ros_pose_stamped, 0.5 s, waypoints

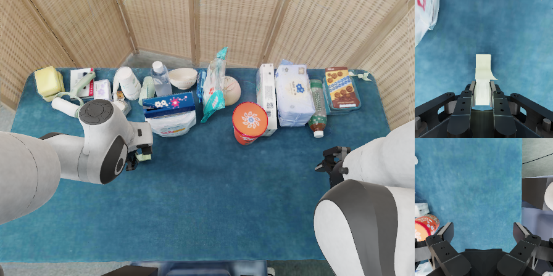R 328 -247 304, 1 2 -100, -100 1 -1, 85. L 442 244 42, 0 1 -100, -96 -27 0, 18. Camera 222 1 828, 37 1 -93, 8 -100 2
right_pose: {position: {x: 0.3279, y: -0.2474, z: 0.3038}, orientation: {x: -0.704, y: 0.710, z: 0.003, w: 0.011}}
right_gripper: {position: 0.0849}
left_pose: {position: {x: 0.4416, y: 0.2442, z: 0.0418}, orientation: {x: -0.798, y: 0.603, z: 0.004, w: 0.005}}
left_gripper: {position: 0.0183}

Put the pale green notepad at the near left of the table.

left_pose: {position: {x: 0.3156, y: 0.3859, z: 0.0502}, orientation: {x: -0.751, y: 0.661, z: 0.001, w: 0.001}}
left_gripper: {position: 0.0000}
